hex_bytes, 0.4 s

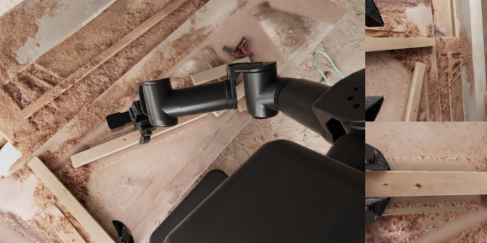R -161 920 268, -26 96 -10, -39 0 92, 42. L -237 749 -64, -51 57 64, 78 1 62, 105. Camera 940, 0 94 33, 100 0 0

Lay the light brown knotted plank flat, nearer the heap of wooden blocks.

8348AC48E8177ED782C4C800800800800800800000
